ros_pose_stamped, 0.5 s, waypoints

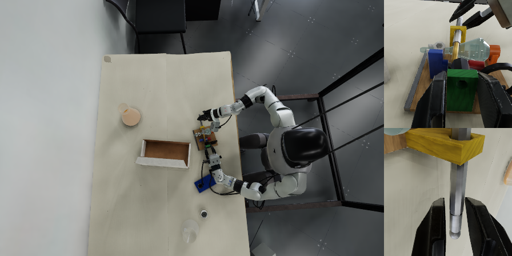R 341 -242 38, 78 0 -63, 63 11 77, 17. L 314 -85 38, 18 -98 -10, -98 -18 1, 24. Camera 417 89 1143, -2 -25 -97, -100 10 0
right_pose: {position: {x: 0.3408, y: -0.2423, z: 0.0382}, orientation: {x: 0.601, y: 0.674, z: 0.287, w: 0.320}}
right_gripper: {position: 0.0172}
left_pose: {position: {x: 0.3137, y: -0.0850, z: 0.0385}, orientation: {x: 0.573, y: -0.473, z: 0.513, w: 0.430}}
left_gripper: {position: 0.0238}

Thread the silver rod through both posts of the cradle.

right_pose: {position: {x: 0.3443, y: -0.2575, z: 0.0378}, orientation: {x: 0.591, y: 0.685, z: 0.314, w: 0.290}}
right_gripper: {position: 0.0173}
left_pose: {position: {x: 0.3134, y: -0.0848, z: 0.0385}, orientation: {x: 0.576, y: -0.473, z: 0.511, w: 0.429}}
left_gripper: {position: 0.0117}
